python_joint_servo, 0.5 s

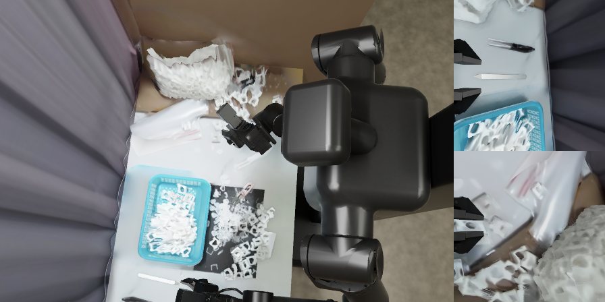R joints 28 -10 24 -119 -50 22 -72, 270 -167 52, 44 -33 -84, -59 -81 1, 15. L joints 31 23 17 -126 21 54 -9, 350 369 106, 68 -7 -73, -10 -99 0, 32. Camera 232 228 1366, 3 -24 -97, -99 -10 0
right.servo_j([0.483, -0.177, 0.413, -2.075, -0.868, 0.390, -1.254])
right.gripper.move(0.015)
left.servo_j([0.539, 0.403, 0.303, -2.199, 0.363, 0.936, -0.165])
left.gripper.move(0.032)

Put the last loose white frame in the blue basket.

right.servo_j([0.199, -0.306, 0.538, -2.138, -1.084, 0.856, -1.205])
right.gripper.move(0.000)
left.gripper.move(0.034)
